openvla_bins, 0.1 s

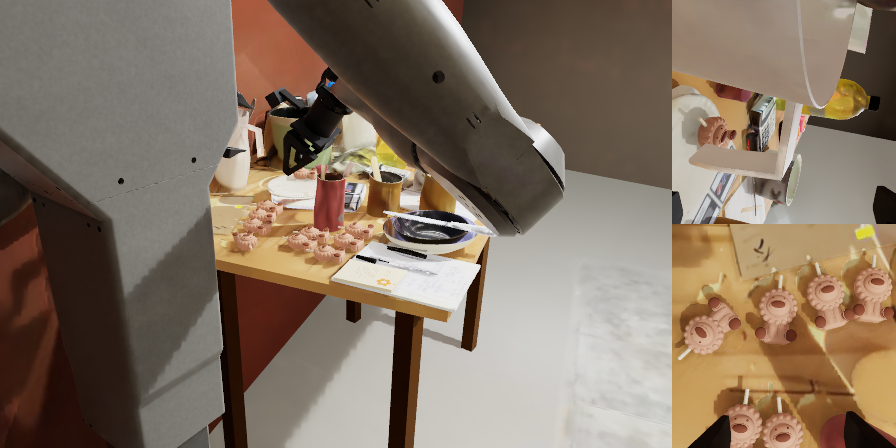R -78 -112 1063, -51 67 54, 37 -40 84, 52. L -199 -207 1234, 58 3 81, 21 -97 -12, 89. Camera 475, 1 -92 -40

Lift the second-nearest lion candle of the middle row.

131 138 122 126 129 132 149 128 128 128 128 128 128 253
